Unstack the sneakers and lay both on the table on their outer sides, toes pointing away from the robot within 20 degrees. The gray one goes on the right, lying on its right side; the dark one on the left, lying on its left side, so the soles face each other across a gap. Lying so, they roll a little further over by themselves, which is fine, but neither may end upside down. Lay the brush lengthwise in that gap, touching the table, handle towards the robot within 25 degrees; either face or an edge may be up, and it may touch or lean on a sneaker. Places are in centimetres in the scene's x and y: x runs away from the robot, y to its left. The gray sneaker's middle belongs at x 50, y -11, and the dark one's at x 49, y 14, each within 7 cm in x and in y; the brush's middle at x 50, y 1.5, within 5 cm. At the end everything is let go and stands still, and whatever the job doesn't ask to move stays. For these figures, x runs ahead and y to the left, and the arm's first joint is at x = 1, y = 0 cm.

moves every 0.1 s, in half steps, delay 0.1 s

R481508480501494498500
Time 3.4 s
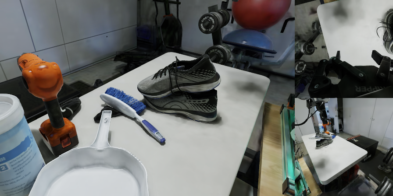C534 R575523440510598519435521427088e671462365

R461514457503488497500
R443520439503482497500
R433524430505480497500
R432524429505480497500
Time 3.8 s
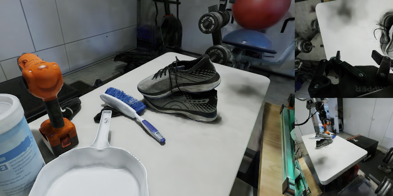C534 R570525434511597520440522423088e670462365

R431524431505480497500
R430524433507480498500
R430524435507482498500
R429522437507482498500
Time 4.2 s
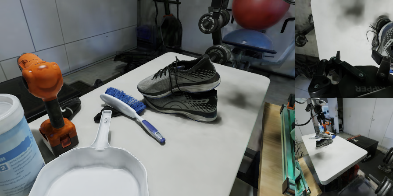C534 R561529422510597523450525417088e667462366

R429520439507482498500
R426516442507482498500
R424514441507482498500
R422516441507482498500
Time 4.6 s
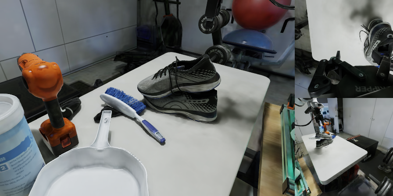C534 R552533411509596525460527412088e663461367

R420518440507482498500
R420520440507482498500
R420524440507482498500
R422528441507484498500
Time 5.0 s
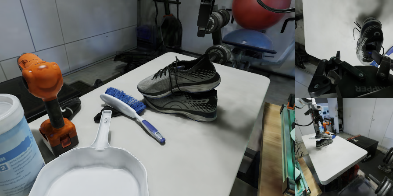C534 R543537401508595529470530409088e656461369

R424528446507486498500
R440520463504490499500
R447518469504492501500
R451514475504494501500
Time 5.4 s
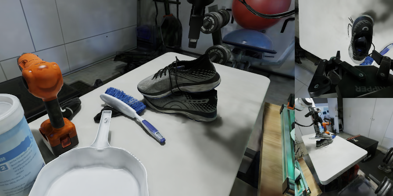C534 R535542392508595531478532408088e649462371

R455512476504496501500
R459510477
R462508480504498501500
R467506486
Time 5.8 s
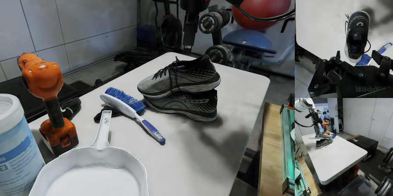C534 R531545389508594532481533407088e644462372

R471504487503498503500
R472502487
R472502487503498503500
R474502490
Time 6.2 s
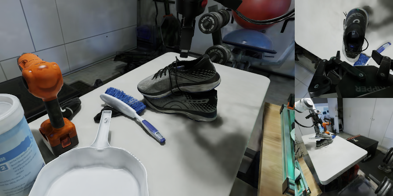C534 R529546386508594532483533407088e642463373

R477500493
R480498496
R482494499
R484494499
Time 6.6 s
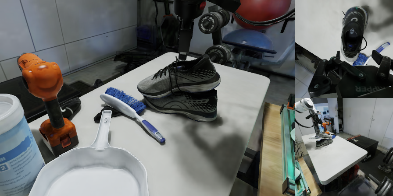C534 R528547385507594533484533407088e640463373

R485494500
R492498500
R496500501
hold
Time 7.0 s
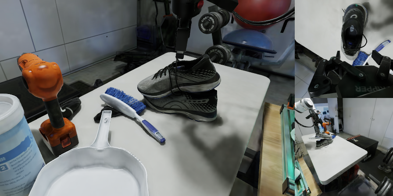C534 R526546385506594534483534408088e639463373

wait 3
R503528509
R504556520
R506560523
R510570528
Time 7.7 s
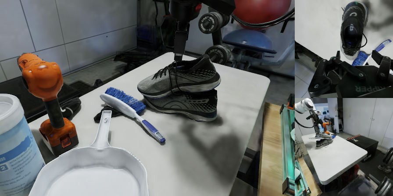C534 R525549386506594534483534408088e638464374

R512566531
R514560529
R514542523
R515536521
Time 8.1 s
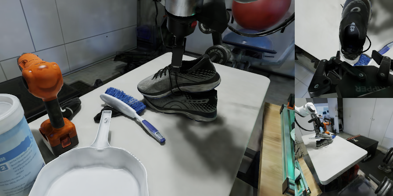C534 R525559389506594533483534407088e636464375

R513530519
R513530519
R513528519
R511526518
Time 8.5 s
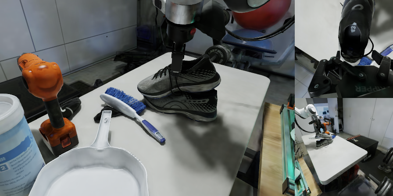C534 R525563390506594533483534407088e636464376

R511524518
R511524518
R511524518
R512518516500500500460
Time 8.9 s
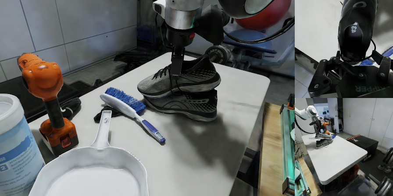C534 R526566391506594533483534407088e635465376

R511512514500500500460
R511508512500500500460
R513508506500500500460
R513510504498500499460
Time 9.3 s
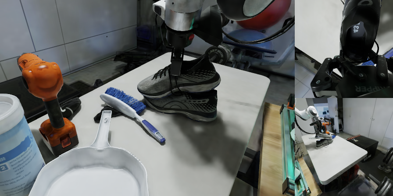C534 R525566392506594534483535408074e635465376

R513510504498500499460
R513510504498500499460
R513510504
R513510504
R513510504
R513510504
R513510504
R513510504
R513510504
R513510504
R513510504
R513510504
R513510504
R513510504
R513476504496502501490
R513442504493502502490
R515410507483504507490
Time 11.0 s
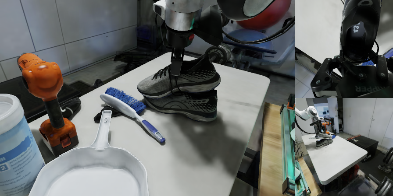C534 R526566392506594534483534408074e636464376

R514380508475504513490
R528384533468504517490
R540400556465504521490
R539434549473502515490
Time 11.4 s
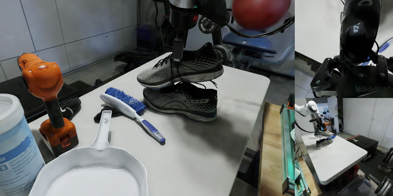C534 R526555394501598522477521405074e642463375

R545466558474500515490
R547486558474500517490
R550496563471500520490
R553494573470502522490
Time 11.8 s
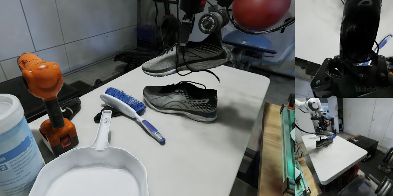C534 R532552404495600508473506404074e650461374

R554490577470502522490
R553488573470502522490
R552488570470502524490
R548488569470502524490
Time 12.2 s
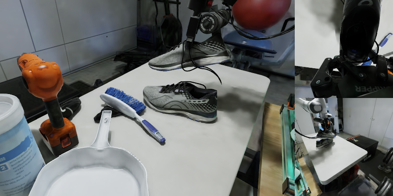C534 R539554417487599493469489405074e655461375

R546488568470502524490
R544486570469502526490
R542486569469502526490
R540486567470502524490
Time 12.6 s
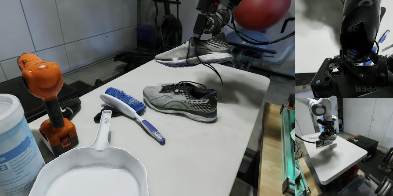C534 R547556429477595480467473410074e657461377

R540486567468502524490
R539486566466500523490
R534486567466500523490
R531486572463500524490
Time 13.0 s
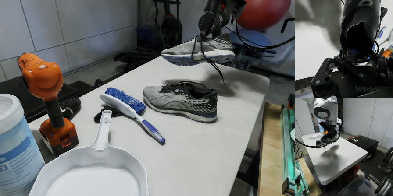C534 R555558441467589468466457416074e657461381

R525484576463500524490
R521484575465500525490
R517496576465500527490
R515504574464500529490
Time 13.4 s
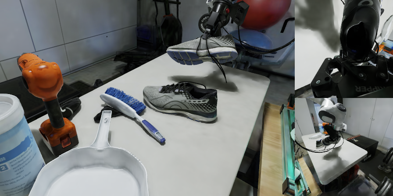C534 R563560452458579455468441426074e652462389

R508506563467498526490
R504522556467500526490
R498534548467500528490
R493536538469500526490
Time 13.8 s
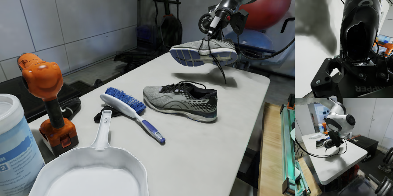C534 R568566460450567445471427438074e644466400

R493542531471500527490
R488538526474500525490
R485528521478498525490
R485516521480498523490
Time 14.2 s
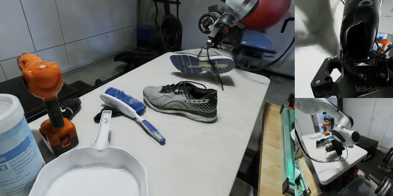C534 R569579464443554438475417450074e636473412

R484504518485498523490
R483494516488498519490
R482486511493498517490
R478488510496498513490
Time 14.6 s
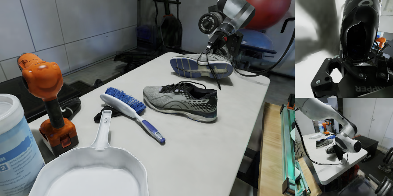C534 R570584465441548435478413456074e633477418

R479494508498498512490
R477498508498498512490
R477504508498498512490
R477506508498498512490
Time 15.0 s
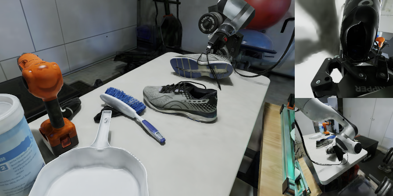C534 R570584465440546435479412457074e633478419

R477506508499498510490
R475506507501496511490
R475504507502496509490
R475504507502498509490
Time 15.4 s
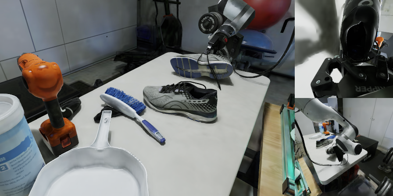C534 R571585465439545434480412458074e633479420

R475504507502498509490
R475504505502498509490
R475504505502498509490
R475504505502498509490
R475504505502498507515
R475504505502498507515
R475504505502498507515
